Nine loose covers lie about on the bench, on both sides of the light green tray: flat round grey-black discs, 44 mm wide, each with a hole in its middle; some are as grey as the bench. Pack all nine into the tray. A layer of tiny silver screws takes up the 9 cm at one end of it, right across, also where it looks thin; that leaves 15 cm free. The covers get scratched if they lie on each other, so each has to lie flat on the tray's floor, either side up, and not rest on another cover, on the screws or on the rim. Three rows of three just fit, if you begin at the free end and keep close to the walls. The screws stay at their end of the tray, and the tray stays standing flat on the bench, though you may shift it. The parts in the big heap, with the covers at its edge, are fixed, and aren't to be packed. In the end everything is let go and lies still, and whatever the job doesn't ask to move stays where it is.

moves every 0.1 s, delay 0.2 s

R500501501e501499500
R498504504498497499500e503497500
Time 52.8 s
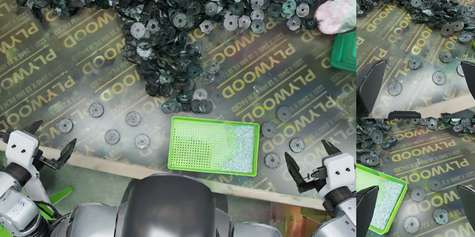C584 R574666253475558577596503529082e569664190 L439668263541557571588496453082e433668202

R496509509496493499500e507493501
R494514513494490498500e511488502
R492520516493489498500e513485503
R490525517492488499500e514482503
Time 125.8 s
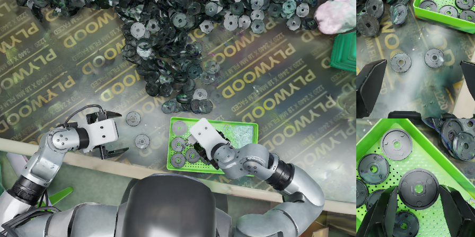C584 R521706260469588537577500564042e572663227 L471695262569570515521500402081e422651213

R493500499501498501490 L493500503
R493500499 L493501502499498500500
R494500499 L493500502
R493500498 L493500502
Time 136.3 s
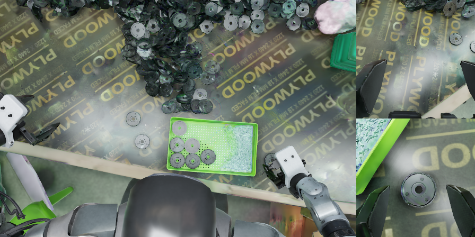C584 R573714244476587543588501547059e582637196 L431671274552570549569500428081e421644208

R504501499
R504501499 L500497501
R504501500
R504500500
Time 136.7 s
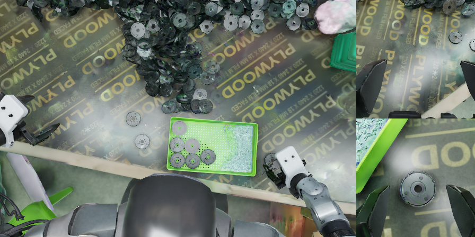C584 R573714244477587543588501547059e582637196 L431672274552571548569499427081e421643208

R502500500
hold
hold
R501503497
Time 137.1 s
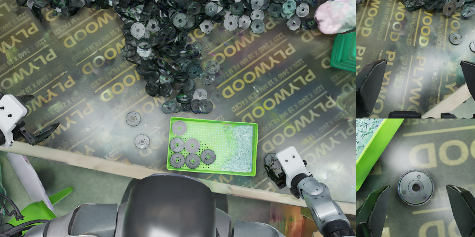C584 R574715244477587543589500546059e582637196 L431671274552570549569499428081e421643207

R500506495
R500509496
R499511497
R500510498
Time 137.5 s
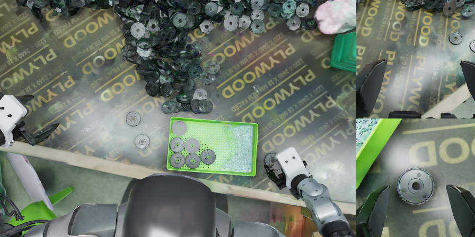C584 R574715244478587543589500546059e582638195 L431671274552570549569499428081e421643207

R500509497
R500507497
R499505498
R499503498499500500469
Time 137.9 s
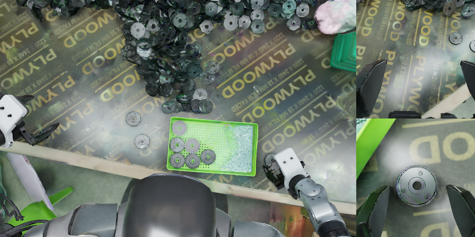C584 R574718243478587543589500546059e581641195 L431671274552570549569499428081e421643207

R499503498499501500469
R499503497498501500481
R499503496498501500487
R499503495498500501487
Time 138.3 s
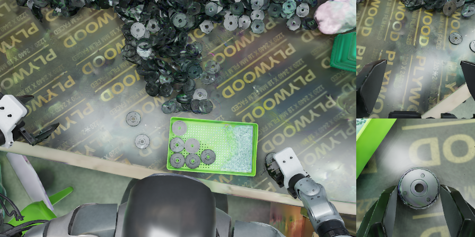C584 R574719244477587544588499547042e581641195 L431671274552570549569499428081e421643207

R499503496499500501487
R500496497
R500489497
R499478500
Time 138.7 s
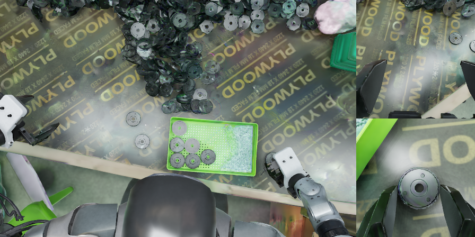C584 R574719244477587544588500547042e581641195 L431671274552570549569499428081e421643207

R497470507
R483465516503500500490
R470464523504500501490
R468473522504499501490
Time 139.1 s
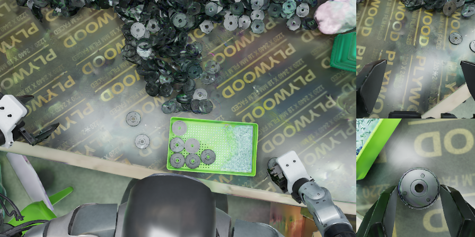C584 R574713240478589540588501547042e582633196 L431671274552570549569499428081e421643207

R476481519504499501490
R482491513
R483496510
R483500507
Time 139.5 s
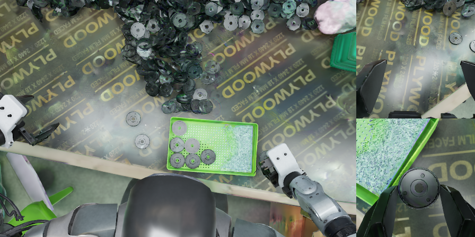C584 R565705246477588542588500548042e582627200 L431671274552570549569499428081e421643207

R484503502498500501490
R484504500
R484505499497500501490
R483505498497500501490
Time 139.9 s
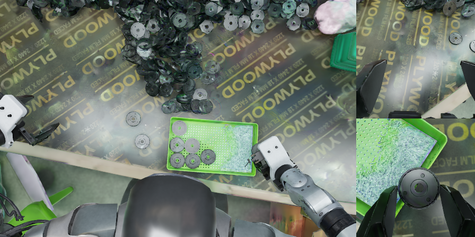C584 R559703251477587544587498549042e583628203 L431671274552570549569499428081e421643207

R484504498497500500490
R484504499
R484504500498499500490
R484504501
